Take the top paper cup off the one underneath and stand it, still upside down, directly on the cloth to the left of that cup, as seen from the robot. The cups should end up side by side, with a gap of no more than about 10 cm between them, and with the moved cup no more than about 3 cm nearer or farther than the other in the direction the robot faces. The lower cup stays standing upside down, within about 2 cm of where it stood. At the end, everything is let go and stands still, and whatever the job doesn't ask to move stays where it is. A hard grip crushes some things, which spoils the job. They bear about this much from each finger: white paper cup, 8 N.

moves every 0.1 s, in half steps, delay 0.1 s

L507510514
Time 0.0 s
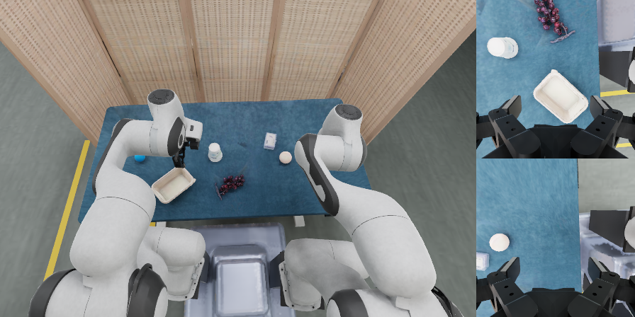C562 R580714355501600500496500400085e572627238 L457711366501600502492502400085e447628246

L514518529
L525534551
L534550568
L544562578494500502500
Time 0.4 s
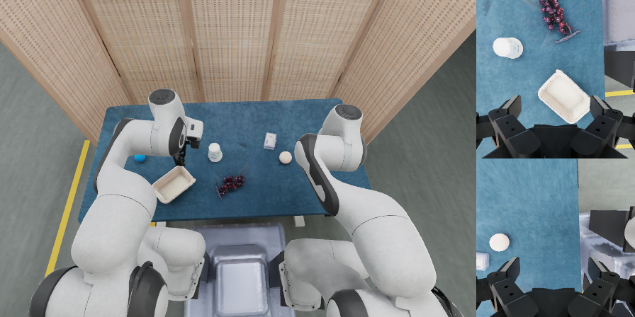C562 R580714355501600500496500400085e572627238 L458712369501600505492505400085e448627249

L548568585492498500500
L551570587490498499500
L551570589490498497500
L541552566492498498500
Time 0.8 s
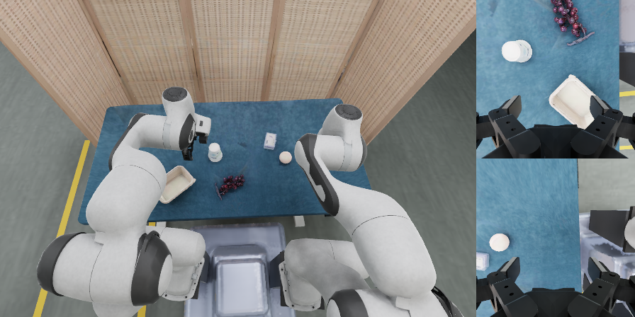C562 R580714355501600500496500400085e572627238 L463720380499600504491504400085e449622262

L539552564492498498500
L539554564494498498500
L542560570
L537550554
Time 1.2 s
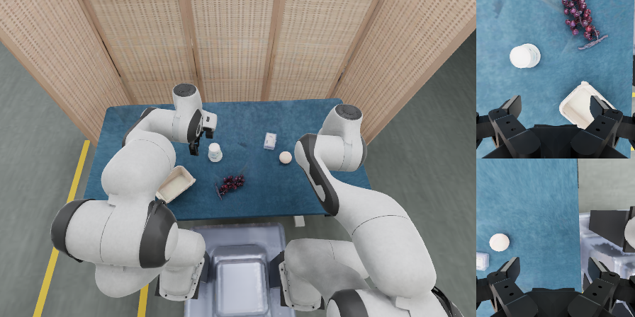C562 R580714355501600500496500400085e572627238 L467727389499600503491503400085e451620277

L537558556494498498500
L537566558
L539574566
L531560552
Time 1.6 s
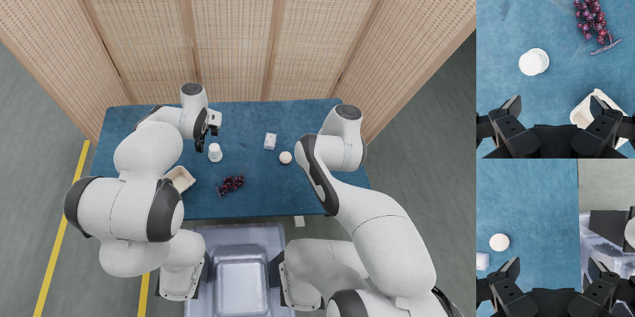C562 R580714355501600500496500400085e572627238 L471734396500600502491502400085e452620288

L531570552
L529574550
L528576548
L524568541
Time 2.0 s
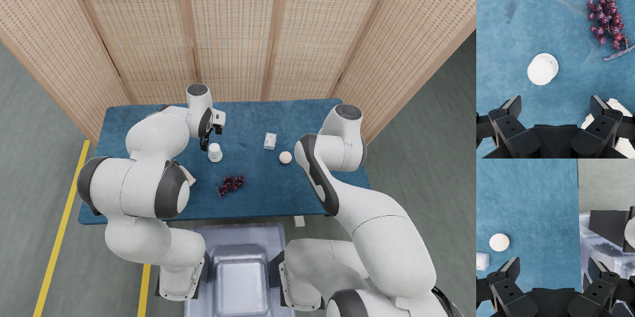C562 R580714355501600500496500400085e572627238 L474742402500600502491502400085e454621299

L520564533
L515558527
L511550521
L509544517
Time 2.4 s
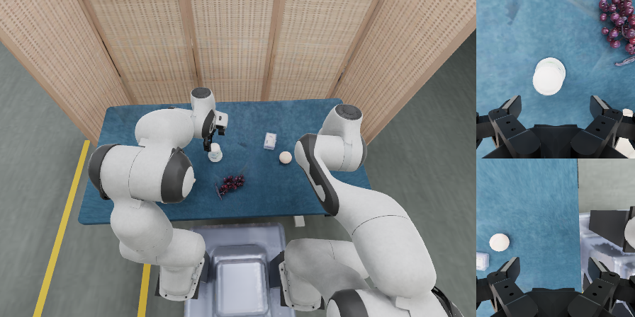C562 R580714355501600500496500400085e572627238 L477750406501600501491501400085e455623308

L507538512
L507534512
L505532512
L505532512
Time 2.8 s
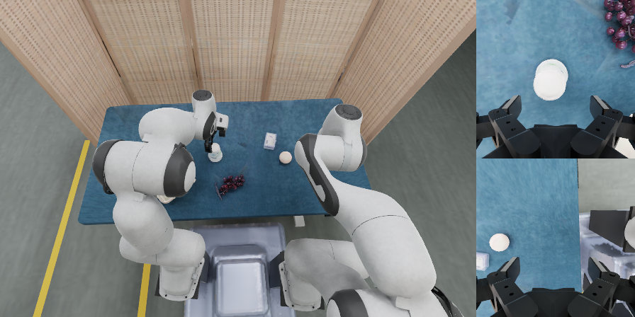C562 R580714355501600500496500400085e572627238 L477754407502600501492501400085e455625311

L505534512
L505530510
L505524510
L504518508
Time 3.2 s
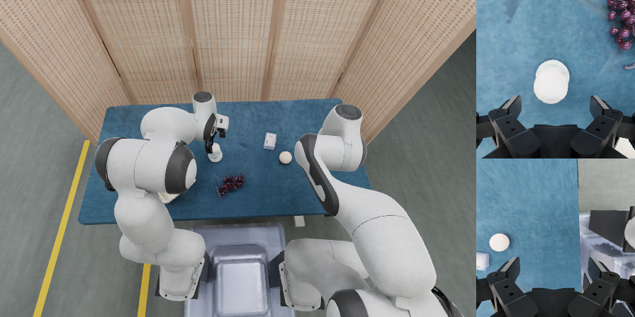C562 R580714355501600500496500400085e572627238 L478757408502600501492501400085e456626313

L504514508
L504512508
L502514508
L504514506
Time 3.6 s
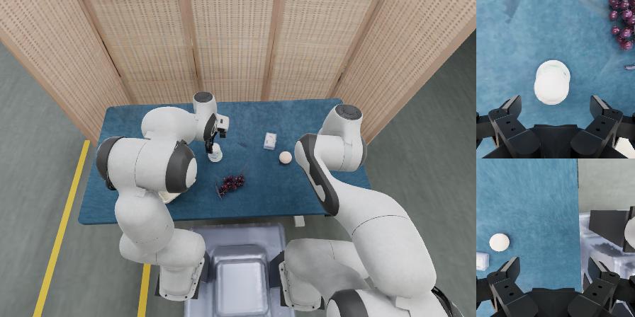C562 R580714355501600500496500400085e572627238 L478757408501600501492501400085e456626314

L502512504
L502508504
hold
hold
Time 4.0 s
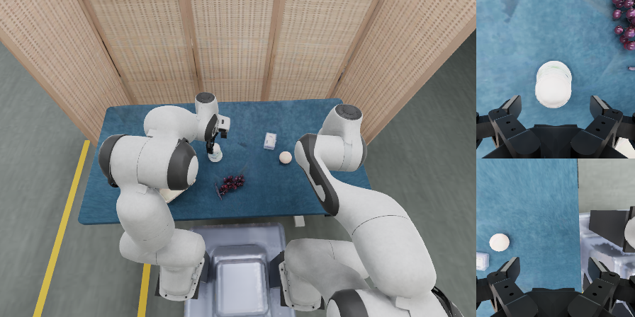C562 R580714355501600500496500400085e572627238 L478759409500600500492500400085e456627316

L498494500
L498494498
L498496496
L498496496
L498496496
L498496496
L498496496
L498496496
L498496496
L498496496
L498496496
L498496496
L498496496
L496498494
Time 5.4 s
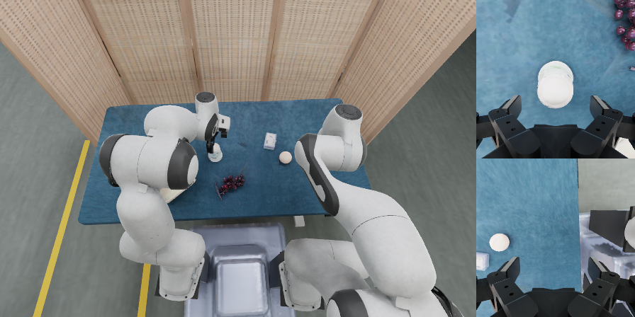C562 R580714355501600500496500400085e572627238 L478759409500600500492500400085e456627316

L496500494
L496500494
L498500496
hold
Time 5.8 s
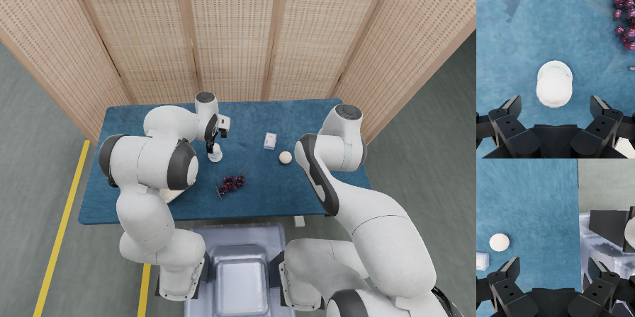C562 R580714355501600500496500400085e572627238 L478759409500600500492500400085e456627316

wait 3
L506520506
L511536513
L513538515
L513548517
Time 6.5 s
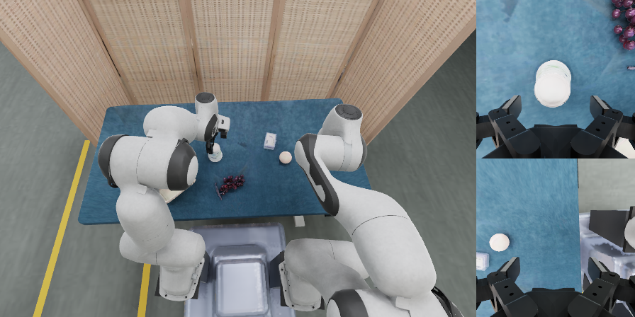C562 R580714355501600500496500400085e572627238 L478759408500600500492500400085e456627316

L513556519
L511550519
L511544519
L511536519
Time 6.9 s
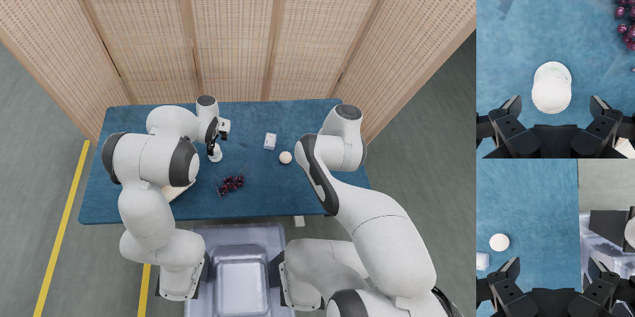C562 R580714355501600500496500400085e572627238 L478764408500600499492499400085e457628318

L511528519502500500472
L509524519502500500472
L509524519502500500475
L509528519502500500490
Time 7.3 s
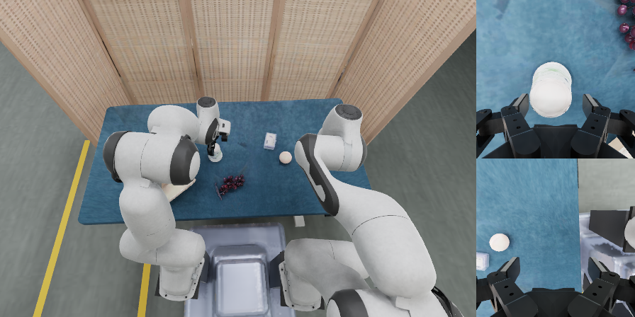C562 R580714355501600500496500400085e572627238 L478765408500600499492499400062e457629320

L509534519
L509540519
L509542519
L509544517
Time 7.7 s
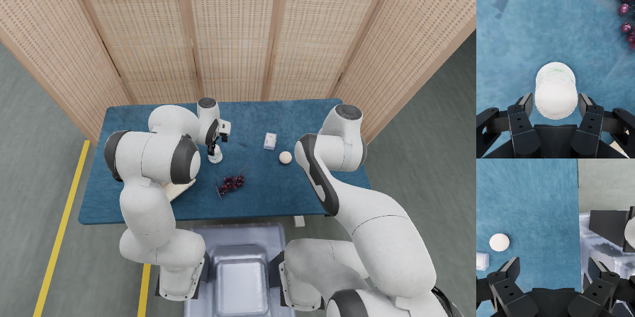C562 R580714355501600500496500400085e572627238 L478767408499600499492499400057e457629321

L509544517
L509538517
L507530516
L507524516
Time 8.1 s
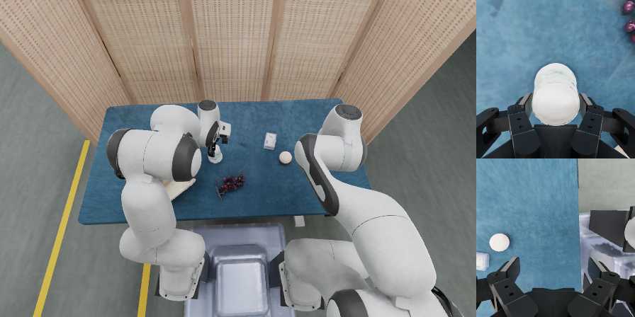C562 R580714355501600500496500400085e572627238 L479770408499600499492499400057e457630323

L507522516
L507522516
L507522516
L507522516
L507522516
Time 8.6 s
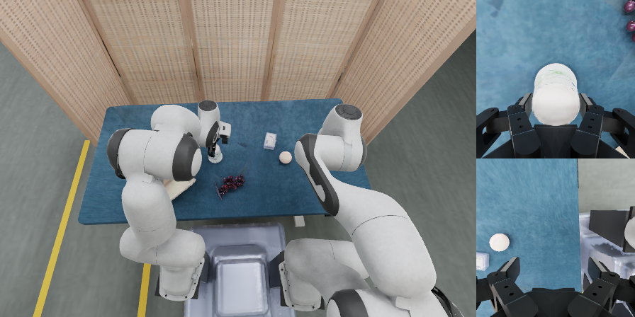C562 R580714355501600500496500400085e572627238 L479770408499600500492499400057e457630323

L507520516
L507520514
L504500504
L500478492
L500444492
L500410492
L500378492
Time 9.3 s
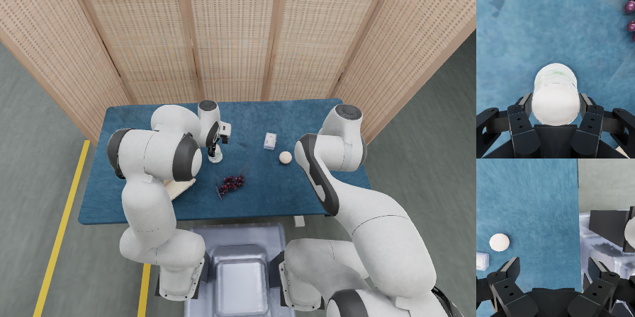C562 R580714355501600500496500400085e572627238 L479769408499600500492500400057e457630321

L502358494
L504368496
L508386500
L510428497
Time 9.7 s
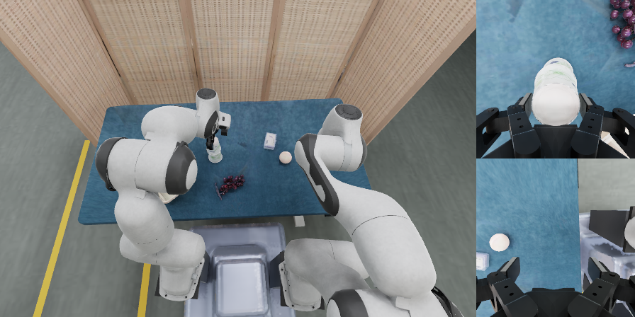C562 R580714355501600500496500400085e572627238 L478752409498600501492501400057e456625312

L510462495
L512486493496500496500
L513496491494500496500
L513496491494500496500
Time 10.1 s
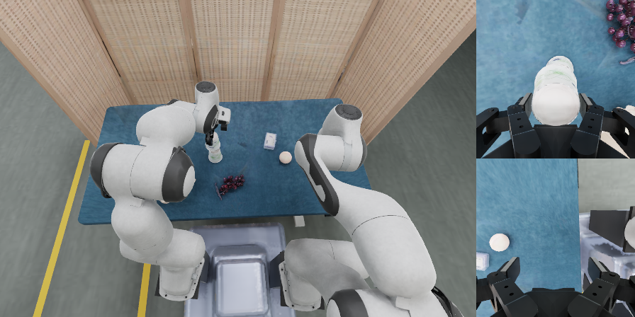C562 R580714355501600500496500400085e572627238 L477746410497600502492502400057e455624308

L512496493496500494500
L512494495496500494500
L510494499
L504494498
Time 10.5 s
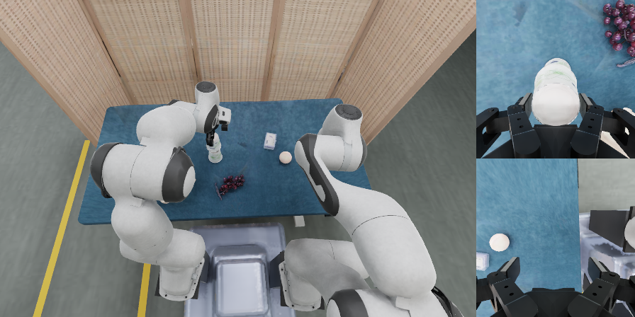C562 R580714355501600500496500400085e572627238 L479746409499600500493500400057e456624308

L500496500
hold
hold
hold
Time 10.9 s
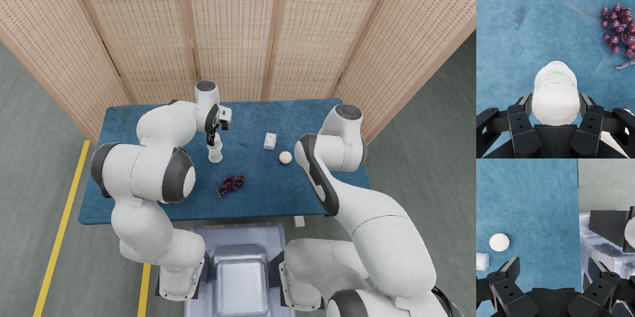C562 R580714355501600500496500400085e572627238 L480745409500600500492500400057e456624308

L496500500
hold
hold
hold
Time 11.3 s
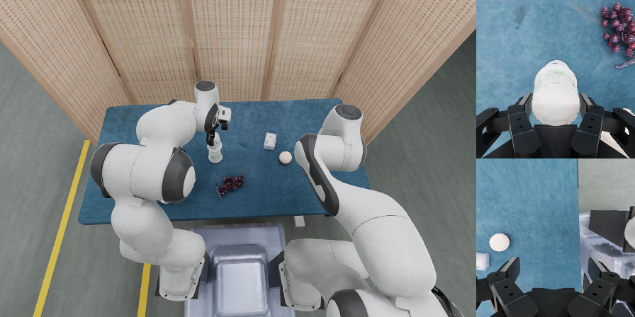C562 R580714355501600500496500400085e572627238 L479745409500600500492500400057e455624308

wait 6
L482500499
L466500498
L438502499
L416504496
L410504493
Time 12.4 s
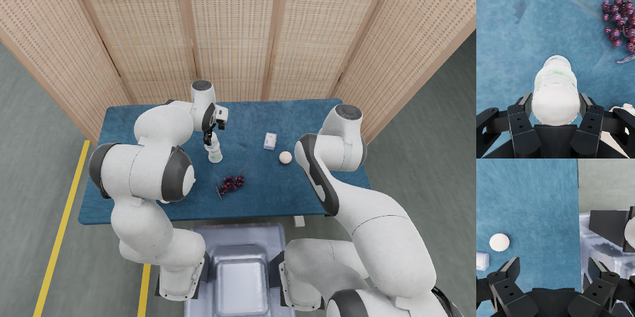C562 R580714355501600500496500400085e572627238 L475745410500600499492499400057e455624308

L408512491
L410520491
L420524492
L434546495
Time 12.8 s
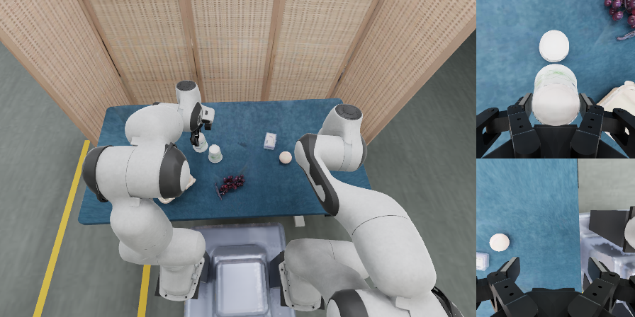C562 R580714355501600500496500400085e572627238 L460747409500600498492498400057e452624308

L446566495
L460578500
L476588503
L488588507
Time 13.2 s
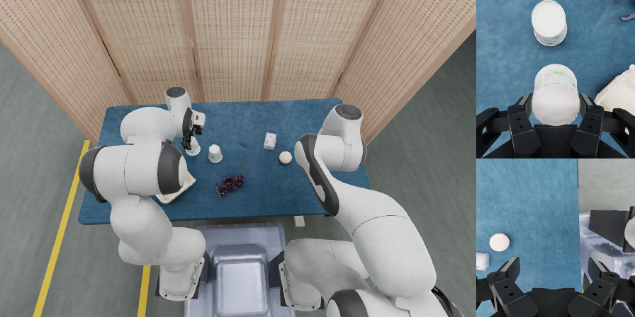C562 R580714355501600500496500400085e572627238 L452753407500600499492499400057e450624310

L495582510
L497570512
L497558512
L497540510
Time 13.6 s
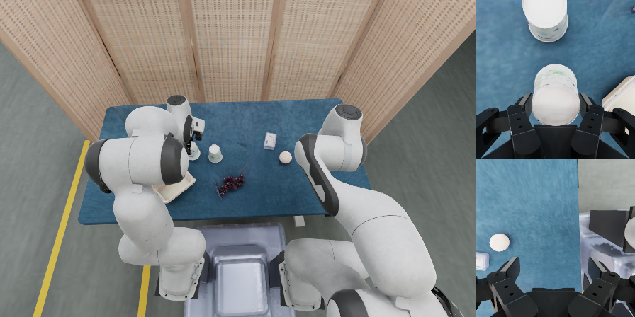C562 R580714355501600500496500400085e572627238 L451763407500600499492499400057e450627316

L497534510
L497530512
L497530512
L497534510
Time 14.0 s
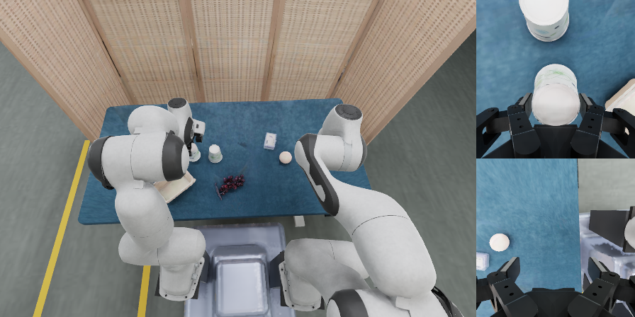C562 R580714355501600500496500400085e572627238 L451767407500600499492499400057e450628319

L497536510
L497538510
L497532510
L497526510
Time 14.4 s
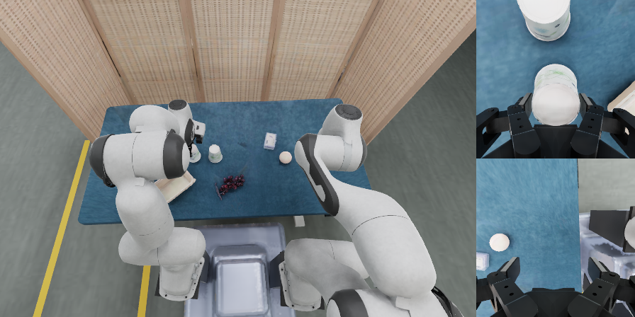C562 R580714355501600500496500400085e572627238 L451769407500600499492499400057e450629321

L497520510
L497516510
L497514510
L498510506
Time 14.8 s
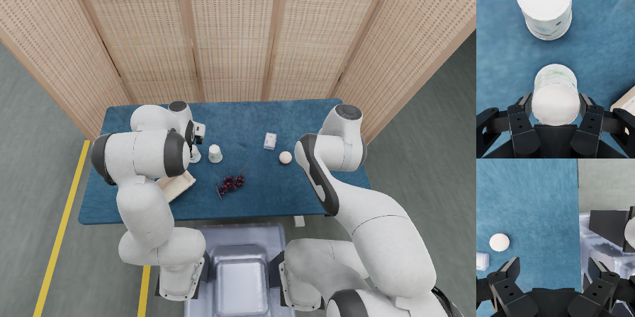C562 R580714355501600500496500400085e572627238 L451771408500600499492499400057e450630322

L500506506
L502500506
L502500504500500502528
L504498504500500500528
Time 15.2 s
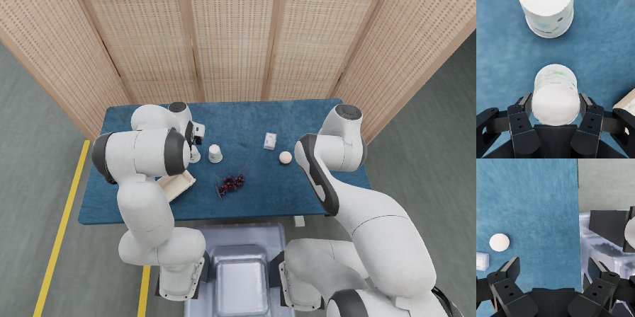C562 R580714355501600500496500400085e572627238 L450772408500600500492500400058e450630323

L504492500500500500525
L502484500500500500513
L500452498
L500420496
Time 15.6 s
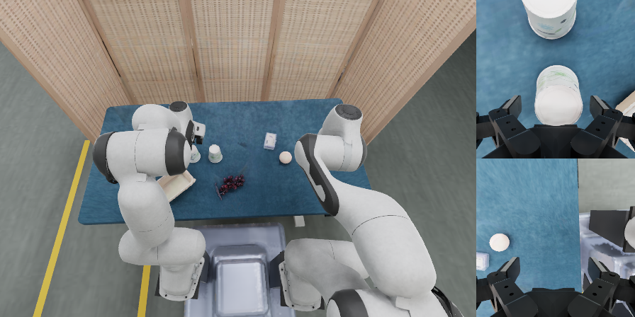C562 R580714355501600500496500400085e572627238 L451772409500600500492500400085e450630323

L498392492
L499370486
L499380482
L499400476
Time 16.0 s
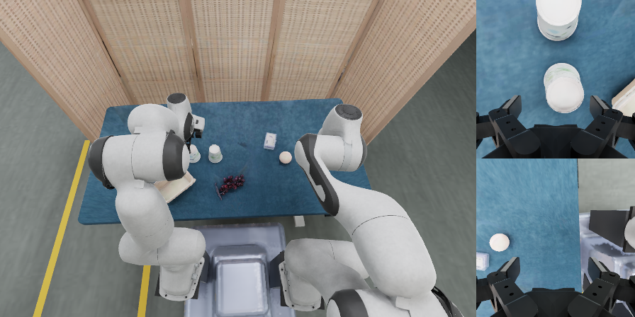C562 R580714355501600500496500400085e572627238 L451761411500600500492500400085e450628318

L499436474
L497466474
L497486476
L497492476
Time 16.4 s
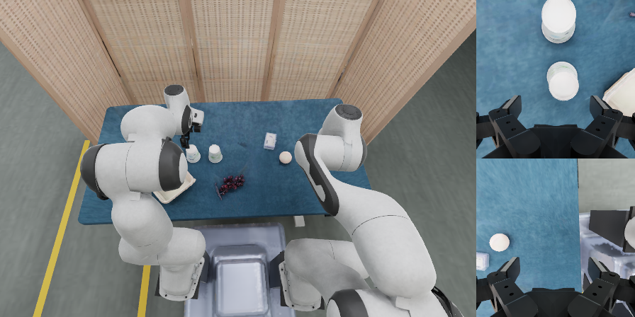C562 R580714355501600500496500400085e572627238 L451752411500600501492501400085e450625311

L497492476
L497492476
L497492478
L497490482
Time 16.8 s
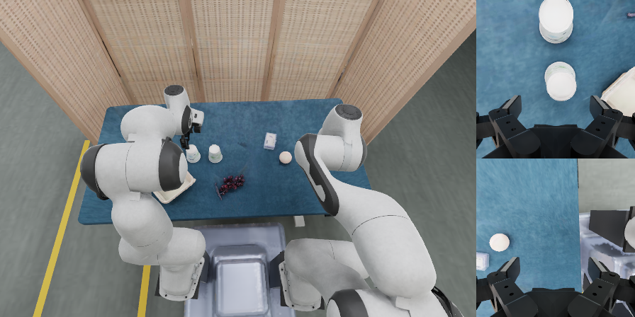C562 R580714355501600500496500400085e572627238 L451752410500600500492500400085e450624311

L497488488
L498490492
L498494498
hold
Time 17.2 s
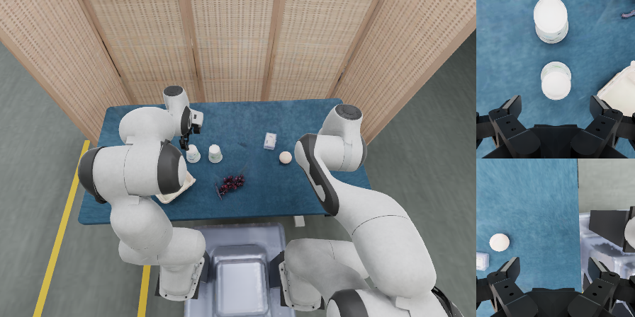C562 R580714355501600500496500400085e572627238 L451751408500600500492500400085e450624309

L498504502
L498506504
L498504504
L498504504
L498504504
L498504504
L498504504
L498504504
L498504504
L498504504
L498504504
L498504506
L498502506
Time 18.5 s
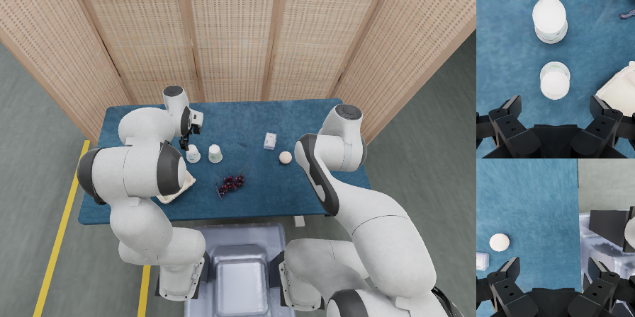C562 R580714355501600500496500400085e572627238 L451751408500600500492500400085e450623308

L500502506
L500500506
L500498506
L500498506
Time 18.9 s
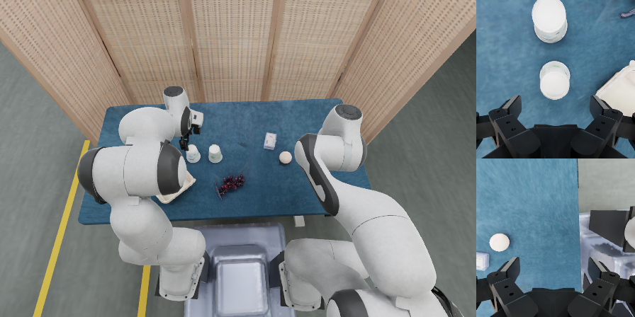C562 R580714355501600500496500400085e572627238 L450751408500600499492499400085e450624309

hold
hold
hold
hold
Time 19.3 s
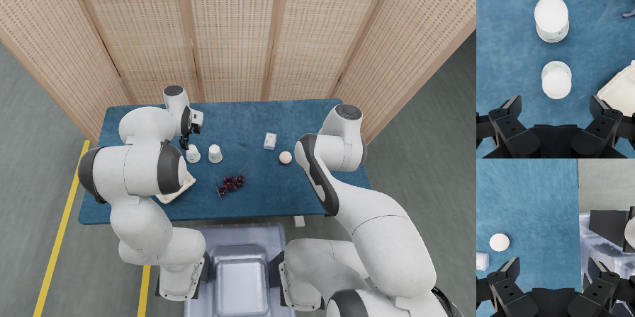C562 R580714355501600500496500400085e572627238 L450751409500600500492500400085e450624309

hold
hold
hold
hold
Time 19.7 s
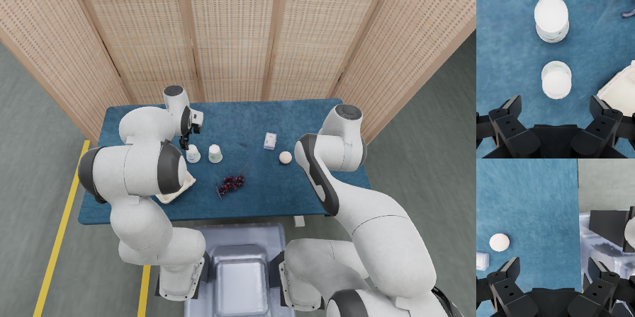C562 R580714355501600500496500400085e572627238 L450751409500600500492500400085e450624309

hold
hold
hold
hold
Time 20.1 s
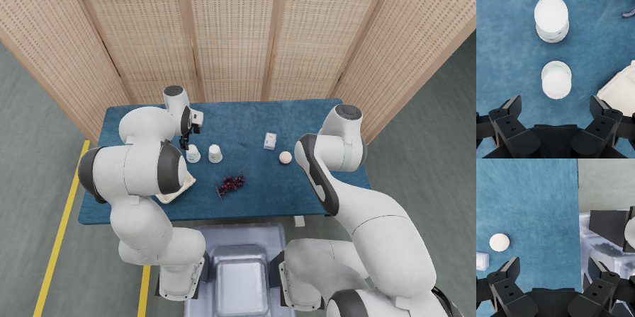C562 R580714355501600500496500400085e572627238 L450751409500600500492500400085e450624309

hold
hold
hold
hold
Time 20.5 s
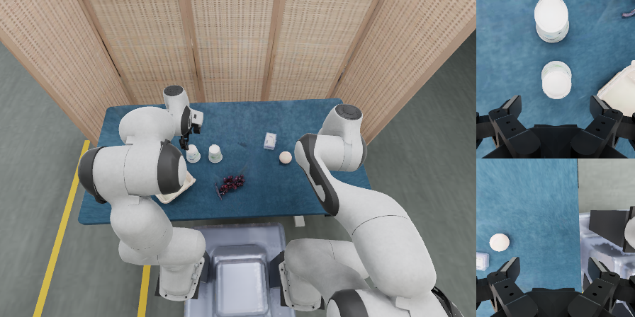C562 R580714355501600500496500400085e572627238 L450751409500600500492500400085e450624309

done
